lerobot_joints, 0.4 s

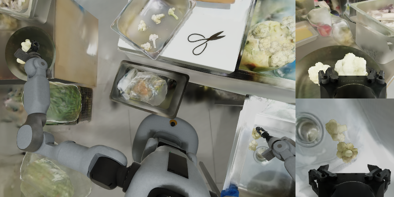R joints -152 -14 58 98 -51 11 -25, 292 -503 -213, 16 -7 -99, 42 91 0, 101. L joints 106 -18 -55 -60 -102 12 -29, 325 976 -4, 33 75 -57, 92 -40 0, 78. Camera 285 103 1019, -2 11 -99, 33 -94 -11
{"right_j1.pos": -152.2, "right_j2.pos": -13.5, "right_j3.pos": 57.9, "right_j4.pos": 97.8, "right_j5.pos": -51.1, "right_j6.pos": 11.2, "right_j7.pos": -25.2, "right_grip.pos": 99, "left_j1.pos": 105.8, "left_j2.pos": -17.7, "left_j3.pos": -55.1, "left_j4.pos": -59.5, "left_j5.pos": -101.8, "left_j6.pos": 11.8, "left_j7.pos": -29.0, "left_grip.pos": 76}

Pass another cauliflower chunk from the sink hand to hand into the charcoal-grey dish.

{"right_j1.pos": -157.9, "right_j2.pos": -17.1, "right_j3.pos": 57.0, "right_j4.pos": 95.9, "right_j5.pos": -53.2, "right_j6.pos": 6.2, "right_j7.pos": -21.1, "right_grip.pos": 94, "left_j1.pos": 83.6, "left_j2.pos": -17.3, "left_j3.pos": -33.2, "left_j4.pos": -46.9, "left_j5.pos": -99.9, "left_j6.pos": 11.6, "left_j7.pos": -22.6, "left_grip.pos": 66}
